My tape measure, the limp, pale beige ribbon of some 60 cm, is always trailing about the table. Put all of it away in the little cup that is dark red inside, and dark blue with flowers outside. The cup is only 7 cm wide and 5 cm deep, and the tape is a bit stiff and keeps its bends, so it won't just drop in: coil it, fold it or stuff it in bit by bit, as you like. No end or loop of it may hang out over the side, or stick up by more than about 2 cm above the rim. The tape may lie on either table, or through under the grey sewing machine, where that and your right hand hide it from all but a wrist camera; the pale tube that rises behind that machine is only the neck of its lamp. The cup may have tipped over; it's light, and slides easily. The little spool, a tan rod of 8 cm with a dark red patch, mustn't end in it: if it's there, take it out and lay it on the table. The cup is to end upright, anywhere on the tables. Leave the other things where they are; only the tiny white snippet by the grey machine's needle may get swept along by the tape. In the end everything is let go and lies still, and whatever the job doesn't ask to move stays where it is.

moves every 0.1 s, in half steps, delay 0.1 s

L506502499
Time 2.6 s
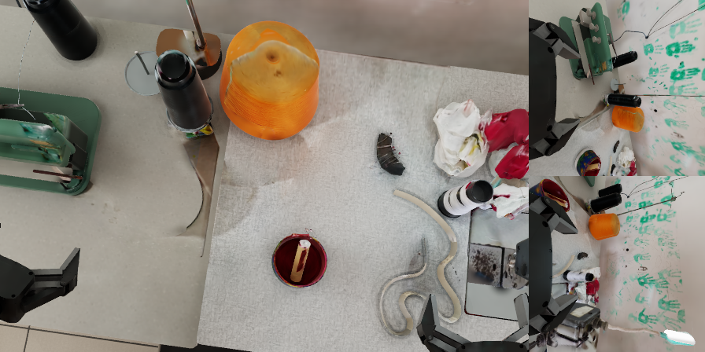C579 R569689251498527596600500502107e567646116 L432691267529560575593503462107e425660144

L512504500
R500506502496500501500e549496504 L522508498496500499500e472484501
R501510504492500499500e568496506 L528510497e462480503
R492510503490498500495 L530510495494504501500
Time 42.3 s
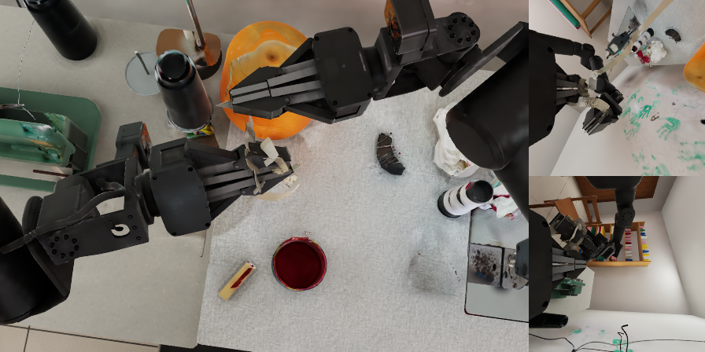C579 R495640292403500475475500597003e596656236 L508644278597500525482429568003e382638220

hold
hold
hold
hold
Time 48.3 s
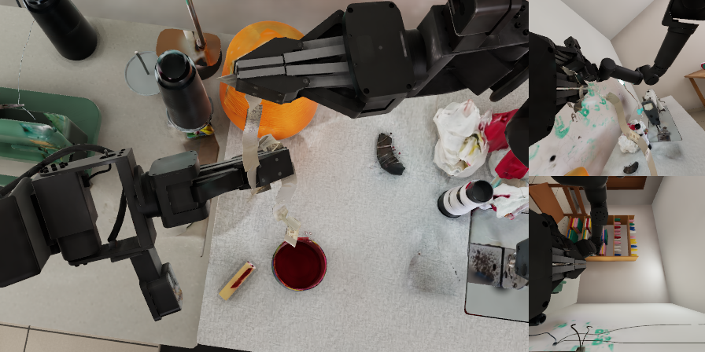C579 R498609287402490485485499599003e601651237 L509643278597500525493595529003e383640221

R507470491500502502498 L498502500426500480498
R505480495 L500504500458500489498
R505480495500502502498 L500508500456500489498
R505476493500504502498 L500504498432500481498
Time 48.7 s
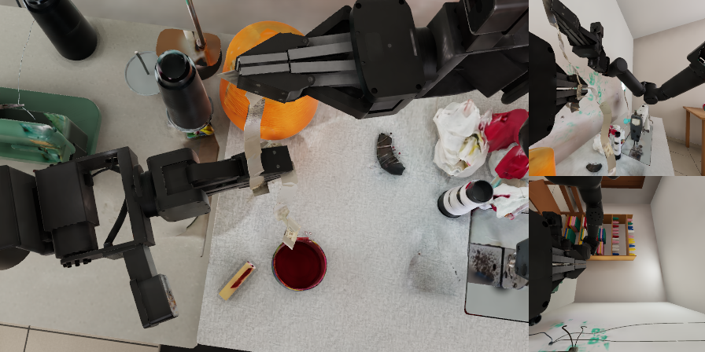C579 R498605286402489486486500599003e601650237 L508643278597500525503599488003e383642221

R505482493 L500506500453500488498
R505482493 L502508498452502490498e505520491
R505476493500502502498 L500504500430500482498e504520487
R505480495 L500502500453500486498
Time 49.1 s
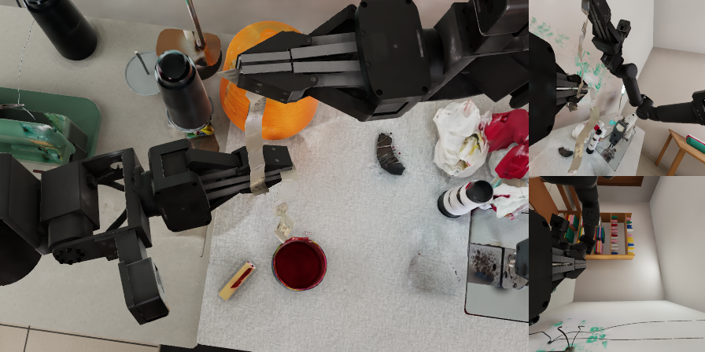C579 R499600285402488488487499599003e602649237 L508643279597500526515583446003e384644219

R505482493500502502498 L501502496451502488498
R507476491 L502500498428500482498
R505480493 L501502494451500488498
R505480493500502502498 L501502494451502486498
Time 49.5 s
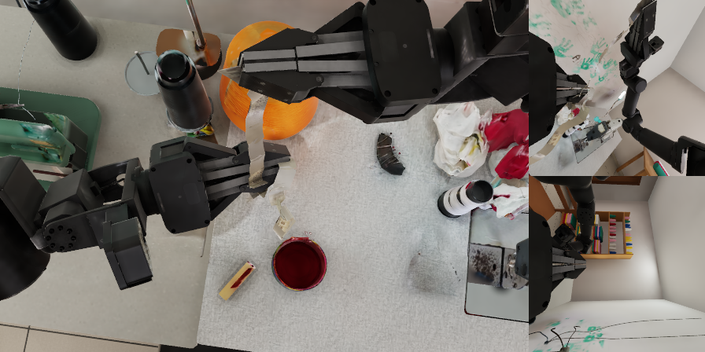C579 R499596284402487488488499599003e602648238 L508644278597500526521556420003e383644218

R505476491501504504498 L500500498426502480498
R505482493 L501502496449500489498
R505484493 L501500494449500489498e502510489
R507478491498502502498 L501500496423500479498e504514489
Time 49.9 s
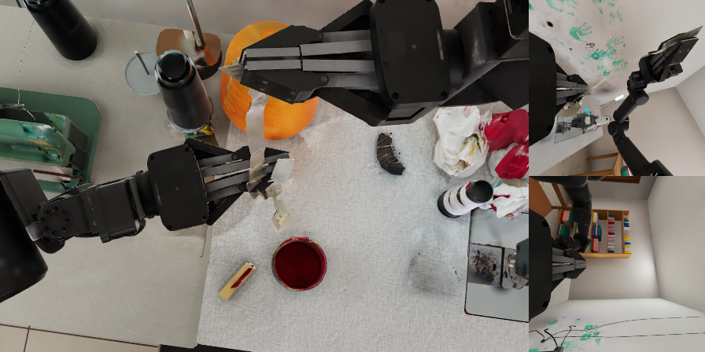C579 R500593283402485490490499599003e602648238 L508644278597501526525520405003e383644218

R507480493 L501496496451502484498
R505482493 L500498498449502487498
R505476491500502502498 L500498500421500479498
R505480491 L500498500449500487498
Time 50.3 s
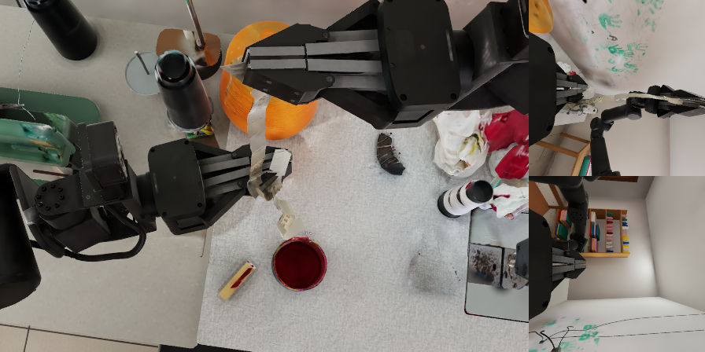C579 R500589281402483491491500600003e603647238 L508644278597500525523462411003e383645217

R505480491 L500498500447500487498
R507476491500502502498 L500498500421500479498
R505480493e494502503 L498498502447500485498e506514497
R505484491e494502503 L499500504451500486498e507518495
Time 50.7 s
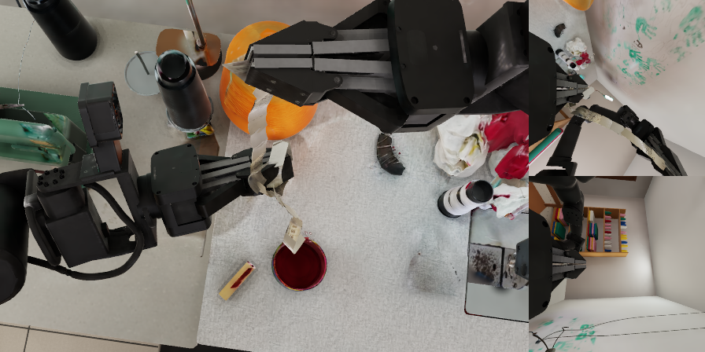C579 R501585280402483493493499600003e603646239 L509644277597500524517427433003e384645217

R504480489500502502498 L499500504432498481498
R505480491 L498500502440498484498
R503482491 L498500500445500487498
R503482491500502502498 L500504502441500486498
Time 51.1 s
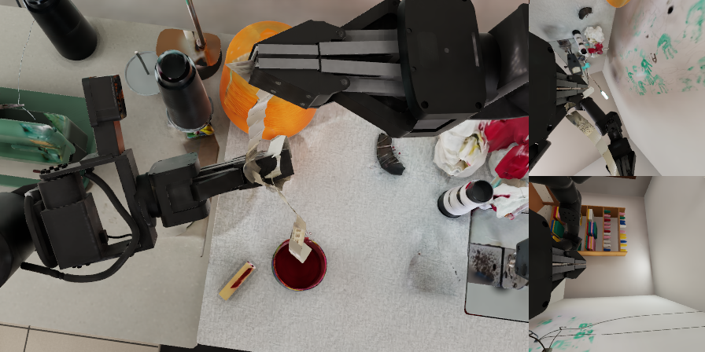C579 R501582278402482493493499600003e602645239 L508643278597500525508406467003e384647217

R505482491 L500504502445500485498e507516495
R503486491 L498502502457500487498
R503486493 L498502502461500488498
R503486493500500502498 L498502502460498491498
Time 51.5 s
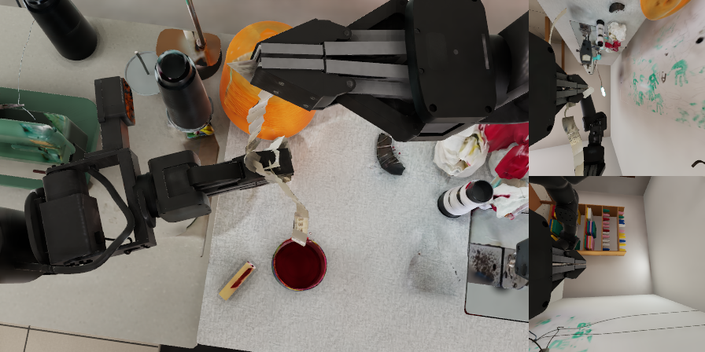C579 R502579277402481494494500600003e603644240 L509643278597499524498400507003e385649216

R503486493 L498502502460498491498
R501488494 L500502498464500492498
R501488494500502502498 L500502500468500491498e512526486
R503490493 L500500500472500493498e515534483
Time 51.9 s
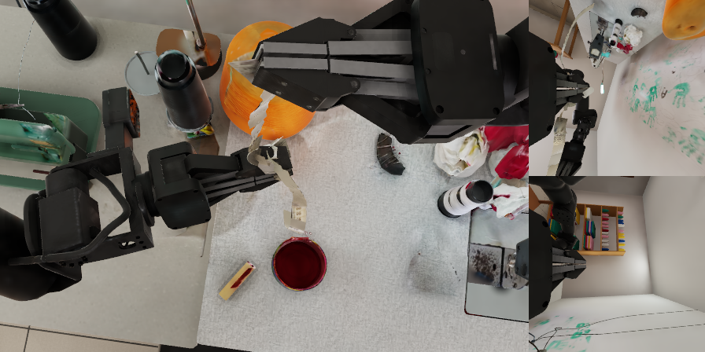C579 R502577277402480495495500600003e603644240 L508644278597500525493405530003e385649215

R503494493 L496500501483498495521
L492500499496498499521
L491500497500500498539
L491500497500500498527e507516483
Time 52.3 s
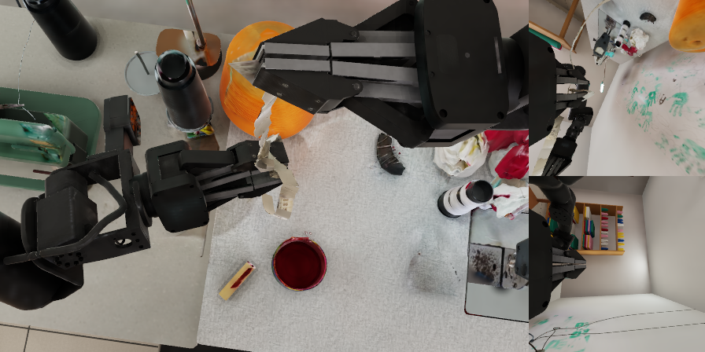C579 R502576276402480496496499600003e603643240 L508644278597500525490408539024e386653213

L490502502498500500540e509522480
L490500502498498500527
L490500502500498500540
L491500497500500498527
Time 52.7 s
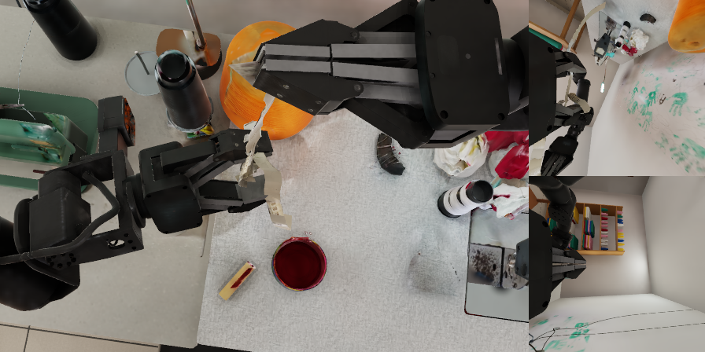C579 R502576276402480495495500600003e603644240 L506644277597500525490408539075e387655210

L494500499500500498517e508514486
L496502503e508516488
hold
hold
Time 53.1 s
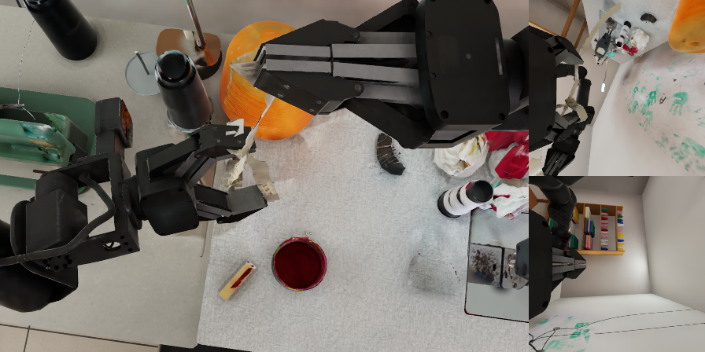C579 R502576276402480495495500600003e603644240 L505643277597500525490408539092e388656209

hold
hold
hold
hold
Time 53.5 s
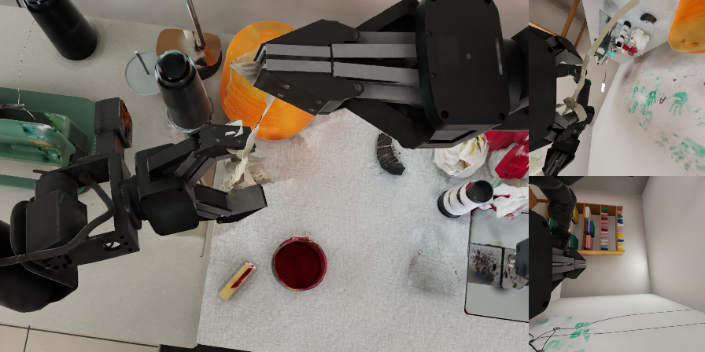C579 R502576276402480495495500600003e603644240 L505643277597499525489409539092e388656209

hold
hold
hold
hold
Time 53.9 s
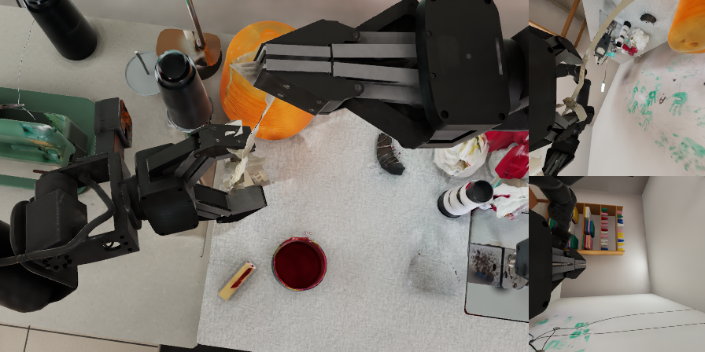C579 R502576276402480495496500600003e603644240 L505643277597499525489409539092e387656209

L494502499499500506500
L487504496500500510500
L484502493500502514505
L484504493501502516505e496498487
L486500492500502514500e505510485
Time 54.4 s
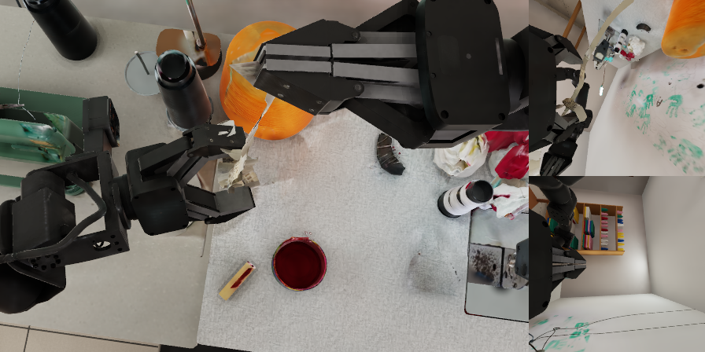C579 R502576276402480495496500600003e603644240 L502645277596510525499408539096e385652208

L487498494502500510500
L487498494502500512500
L487502494500502512500
L491500493500502510500e508518490
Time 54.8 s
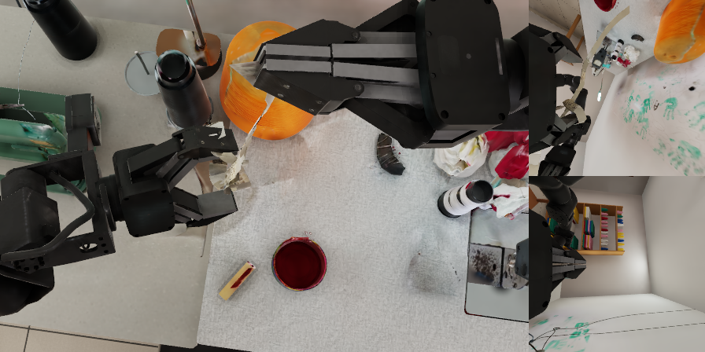C579 R502576276402480495496500600003e603644240 L499645276595517525507408539097e385653205

L491500493501502508506e516528487
L493494495503500506506
L493496495501500508505
L493500493501502508500e509514494
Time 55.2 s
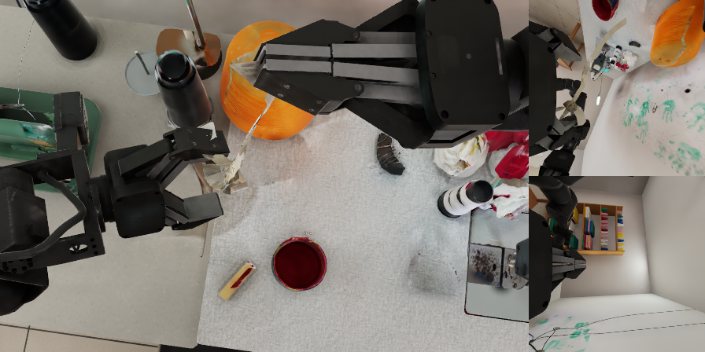C579 R502576276402480495496500600003e603644240 L497646276594523525512409539103e387655204

L493500493501502508500e513522494
L495496497
L496494499501500506500
L493498495501502508500
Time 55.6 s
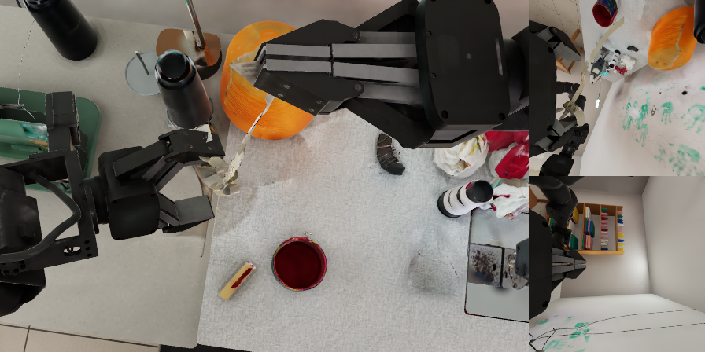C579 R502576276402480495496500600003e603644240 L496646275593527524516409539103e388657203

L493498493501502508500e516522497
L493500493501502508500e521530494
L493494497503500506500
L496494499
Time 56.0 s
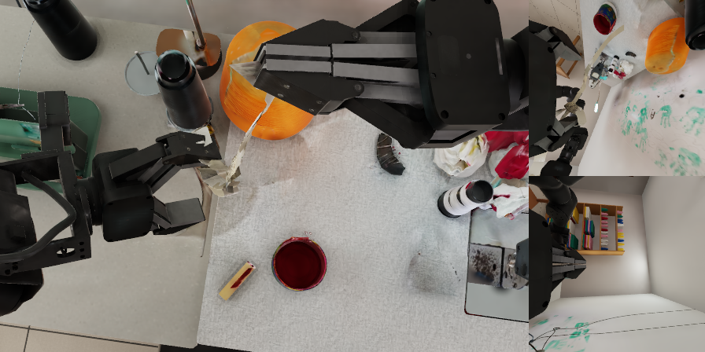C579 R502576276402480495496500600003e603644240 L494647274591533524522411539103e390660202

L500496498
Le510512500
Le510512500
L502496498
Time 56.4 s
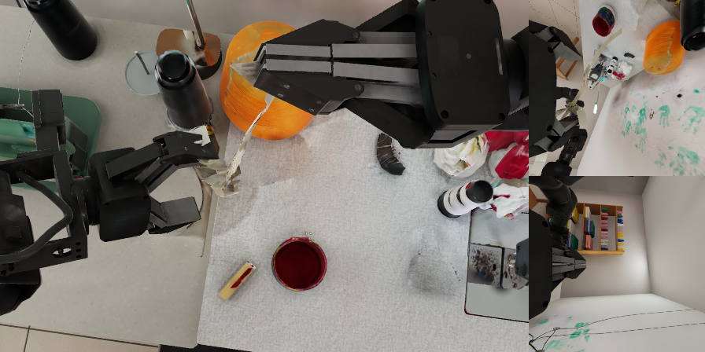C579 R502576276402480495496500600003e603644240 L493647275591534524523411538103e390660202

hold
hold
hold
hold
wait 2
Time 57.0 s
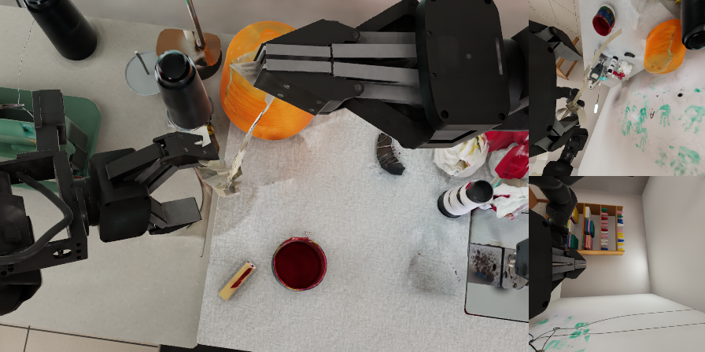C579 R502576276402480495496500600003e603644240 L493647274591534524523410538103e390661202

hold
L498504498500502502500
L493508497501502504500
L488516500501500506500
L484522501499500506500e517522483
L488518500e522528486
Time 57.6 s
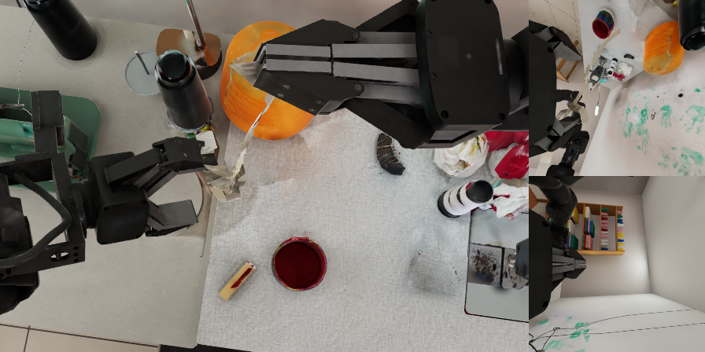C579 R502576276402480495496500600003e603644240 L492648273590536523526411537103e391661201

L490510504500498500500
L488514502503500504500
L488518500
L490516500499500504500e512514490
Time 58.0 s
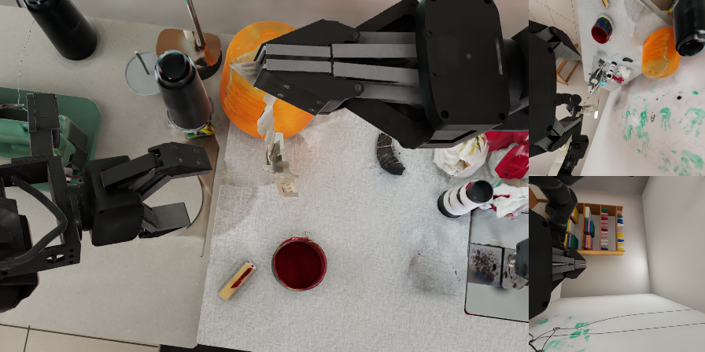C579 R502576276402480495496500600003e603644240 L490651273590538523528411536103e393664199

L490516500e514516489
L490510504500498502500
L490512502
L492512499501500504500
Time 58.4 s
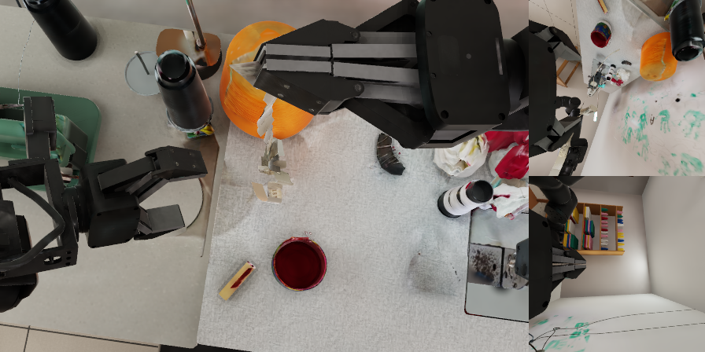C579 R502576276402480495496500600003e603644240 L489653272589540523530412535103e395666198

L492512501
L490512502e511512494
L490512502498500502500e513514492
L492510501
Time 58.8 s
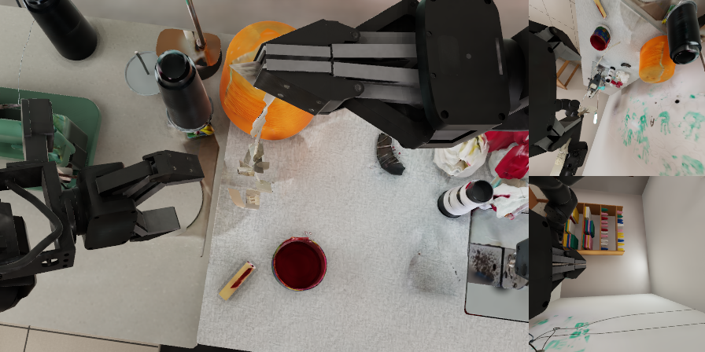C579 R502576276402480495496500600003e603644240 L487655272588541522532412535103e396667196

L494506503500498502500
L494508501
L494510499500500502500
L494512499
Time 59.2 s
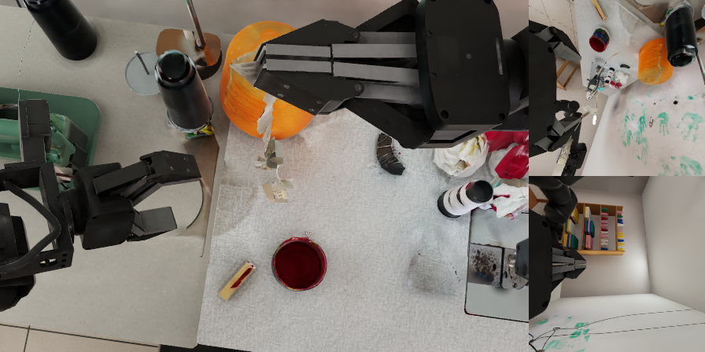C579 R502576276402480496496500600003e603644240 L486656272588542523533412534103e396668195

L490512502499500504500
L490512502
L494508501e507508495
L496506501e509510494
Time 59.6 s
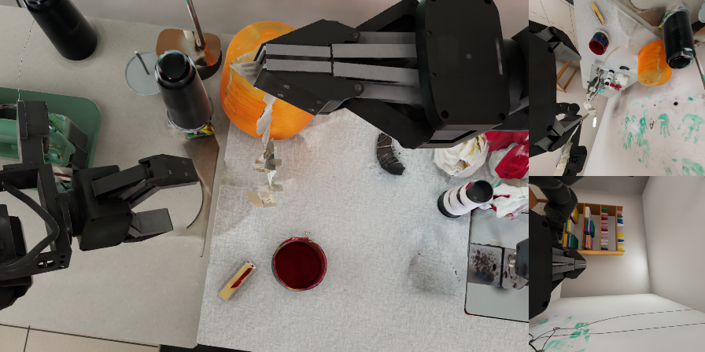C579 R502576276402480496496500600003e603644240 L485658272587544522535413534103e396667195

hold
L498502502
L498502502
L498502502
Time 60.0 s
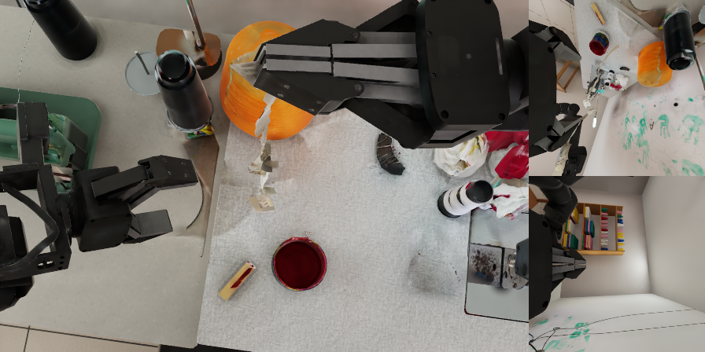C579 R502576276402480496496500600003e603644240 L485658272587544522535413534103e397669194

hold
hold
hold
hold
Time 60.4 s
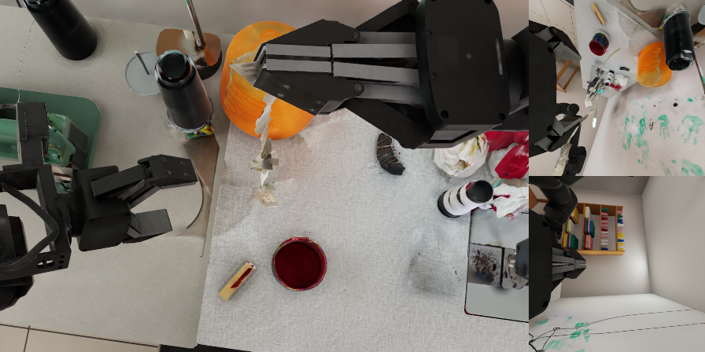C579 R502576276402480496496500600003e603644240 L485658272587544522535413534103e397669194

hold
hold
hold
hold
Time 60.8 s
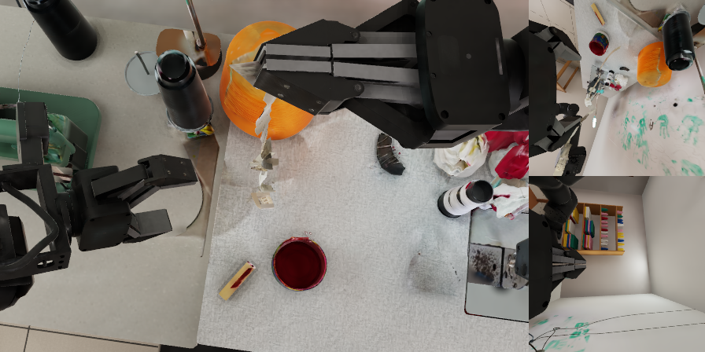C579 R502576276402480496496500600003e603644240 L485658272587544522535413534103e397669194

hold
hold
hold
hold
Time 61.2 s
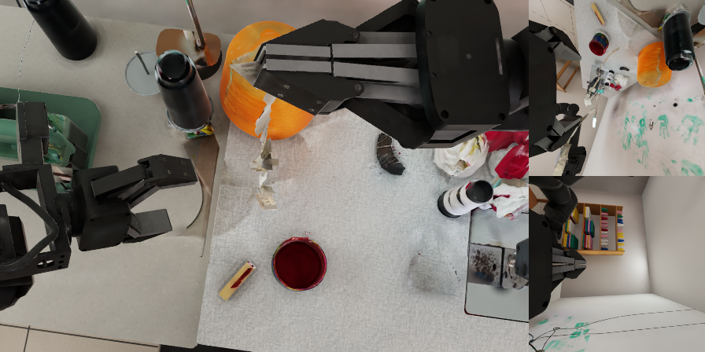C579 R502576276402480496496500600003e603644240 L485658272587544522535413534103e397669194

hold
hold
hold
hold
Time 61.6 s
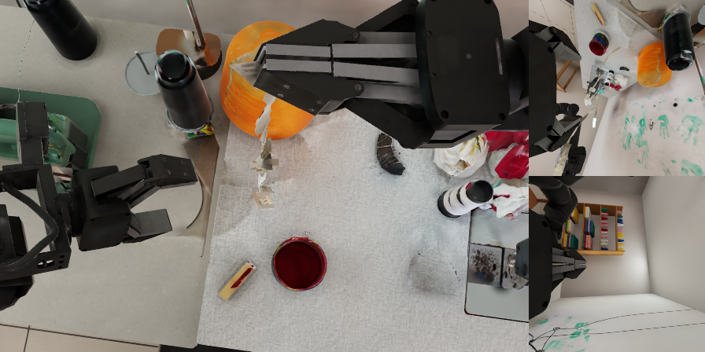C579 R502576276402480496496500600003e603644240 L485658272587544522535413534103e397669194

hold
hold
hold
hold
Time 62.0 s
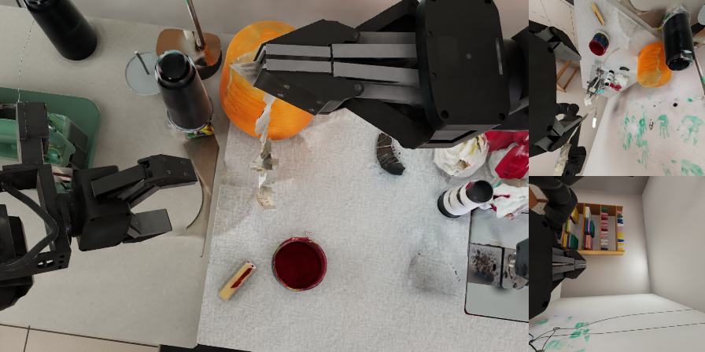C579 R502576276402480496496500600003e603644240 L485658272587544522535413534103e397669194

hold
hold
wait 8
L506498501499498496500
L513494502496498490500
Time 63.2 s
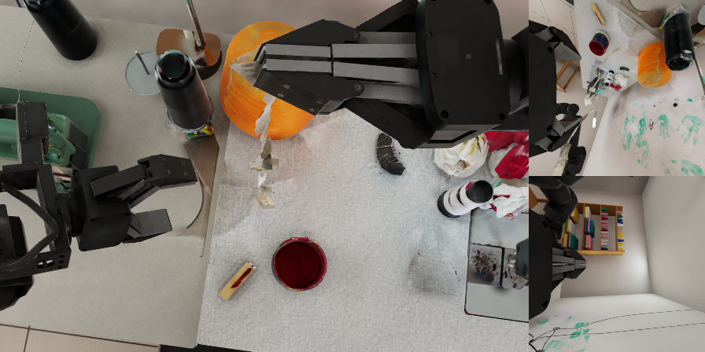C579 R502576276402480496496500600003e603644240 L485658272587543523534413535103e398669194

L520488501495498483500
L527484501494498479500
L527486501492498479500
L527486501492498479500
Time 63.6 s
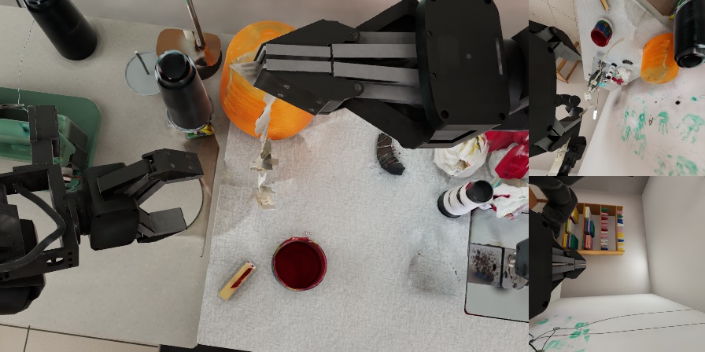C579 R502576276402480496496500600003e603644240 L489656273591534523523411539103e401672193

L527486503492498479500
L527486503492498477500e538528495
L527484501492498477500e543530492
L529484501492498477500
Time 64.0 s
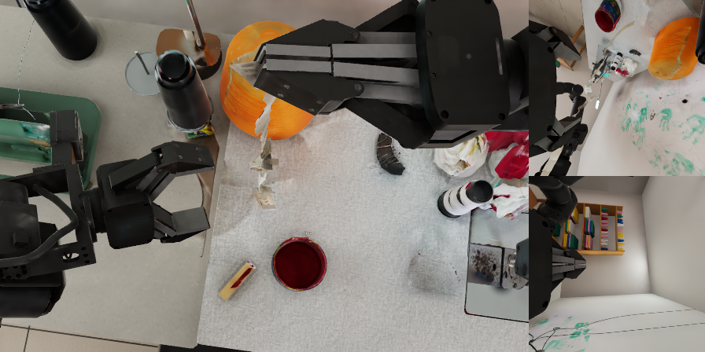C579 R502576276402480496496500600003e603644240 L495653273595519523507411545103e407677192

L527484503492498479500
L527486503492498479500
L527486501492498479500
L527488501493498481500e547524492
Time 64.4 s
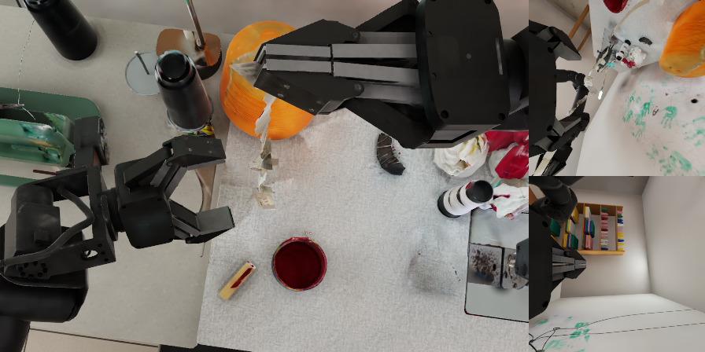C579 R502576276402480496496500600003e603644240 L500650274597506525493413549103e414681191

L516492501496500489500e539520493
L517494503499500494500
L519494503499500496500
L519494503499500494500
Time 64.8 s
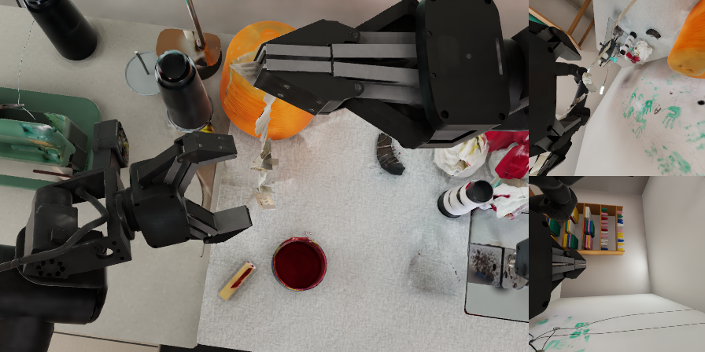C579 R502576276402480496496500600003e603644240 L503649275597502525488415551103e420683190

L517496503
L517498503
L514498502
L513496502
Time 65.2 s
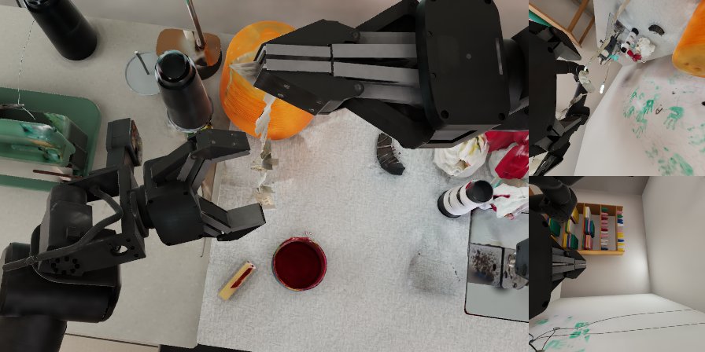C579 R502576276402480496496500600003e603644240 L506649276597500525487415551103e422684192

L513498502
L513498502
L511498502
L511498502
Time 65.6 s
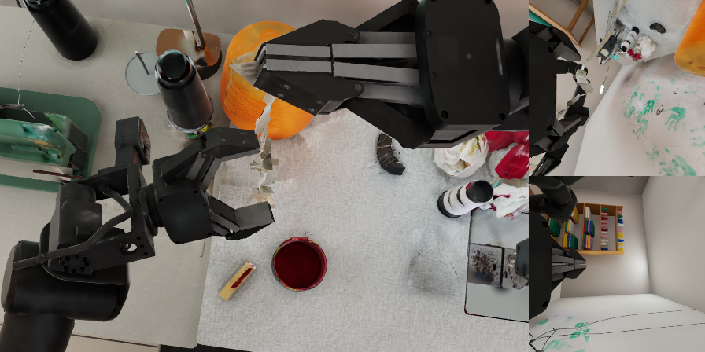C579 R502576276402480496496500600003e603644240 L509649276597500525487415551103e423685193

L511498502
L509498503
L509498503
L511498502
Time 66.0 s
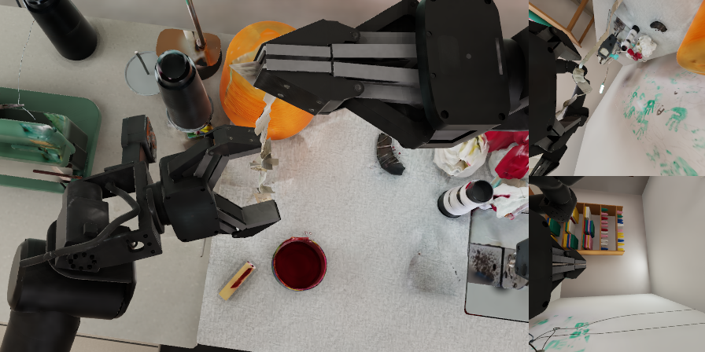C579 R502576276402480496496500600003e603644240 L510649277597500525487415551103e424686194

L511498502
L511498502
L511498502
L511498502
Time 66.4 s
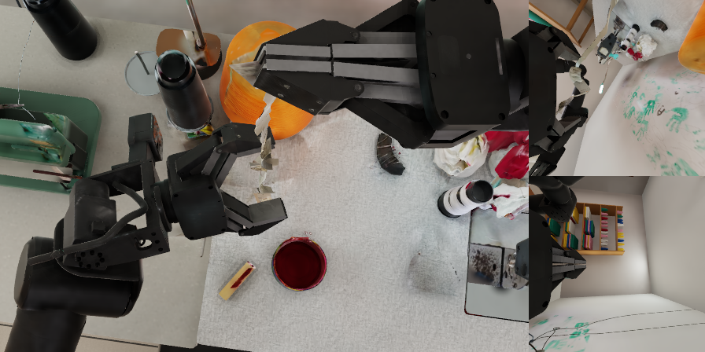C579 R502576276402480496496500600003e603644240 L512649277597500525487415551103e425686195

L506498501
Le492498503
Le490496502
hold
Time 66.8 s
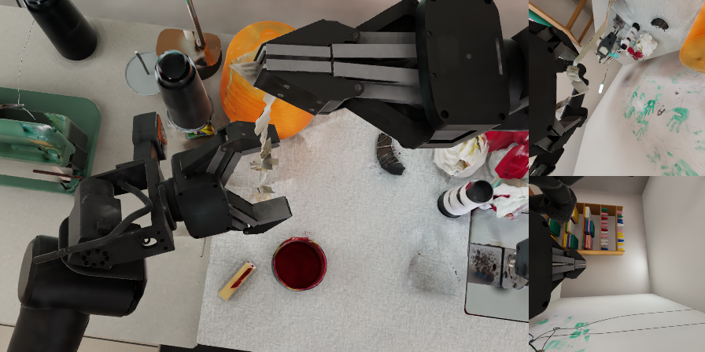C579 R502576276402480496496500600003e603644240 L513649277597500525487415551103e425686195

hold
hold
hold
L491498495500500500479
L481498493500500500479
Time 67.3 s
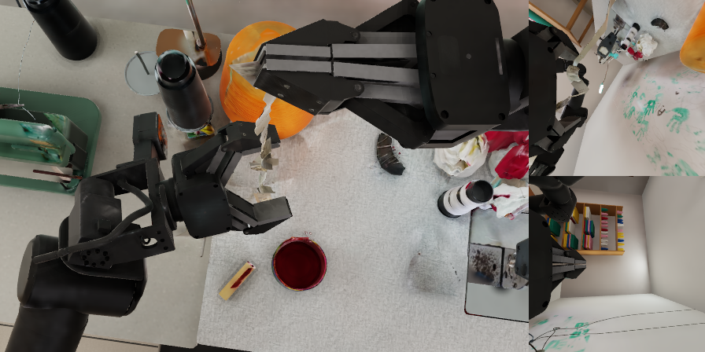C579 R502576276402480496496500600003e603644240 L513649277597500525486415552101e424686195

L479502496500500500461
L485504496500500502473
L491504497500500502460
L493502497500500500472
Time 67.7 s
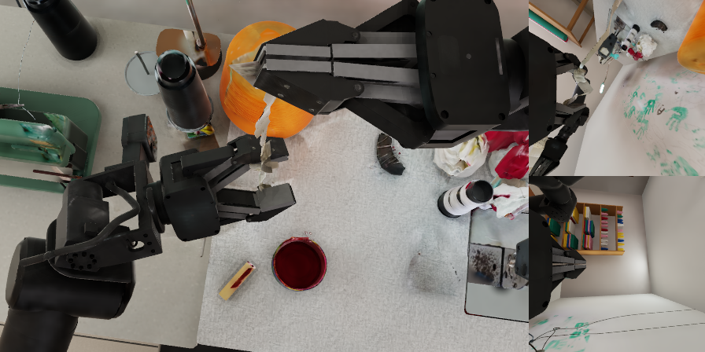C579 R502576276402480496496500600003e603644240 L510649277597500525487415551057e423685194

L496500499500500500460
L496502501500498500471
L498506500498498502469
R500494500 L498510500498500502480
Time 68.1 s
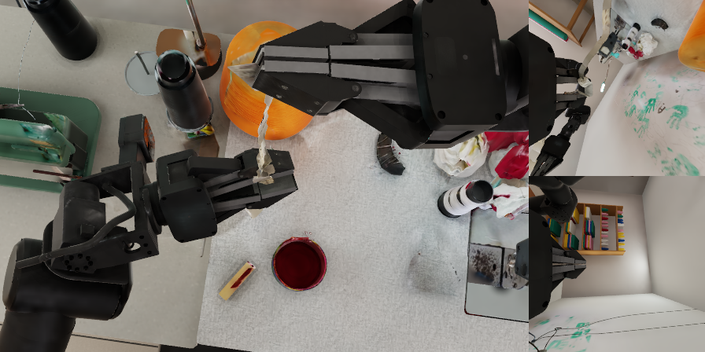C579 R502577276402480496495500600002e603644240 L510648276597499525486415551014e422685194

L500506500498500502493
L498508502
L498508500
R500500500 L500500500500500500500
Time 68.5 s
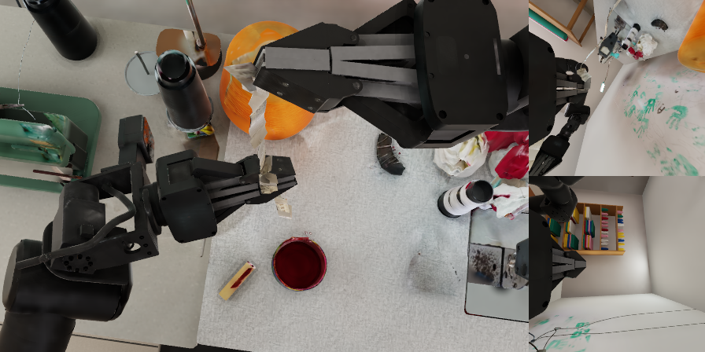C579 R502577276402480496496500600000e603644240 L510647276597499525486415551004e422685194

hold
hold
hold
hold
